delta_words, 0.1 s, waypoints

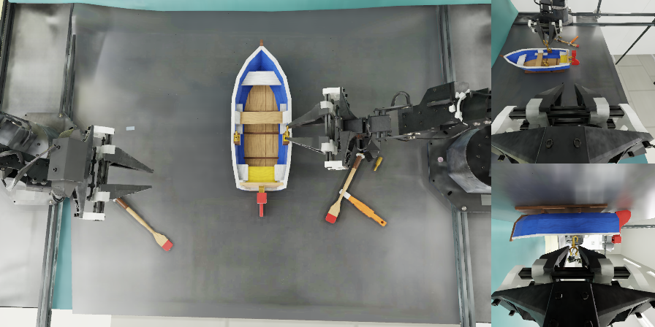R 71 716 191, -92 38 2, -2 0 -100, 20. L -196 639 90, 85 53 -4, -5 0 -100, 22. Camera 816, -3 98 18, 100 3 0

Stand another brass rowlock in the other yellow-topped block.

R left 2 up 2 near 3 tipaway 0 close 20 L near 1 tipaway 0 open 2
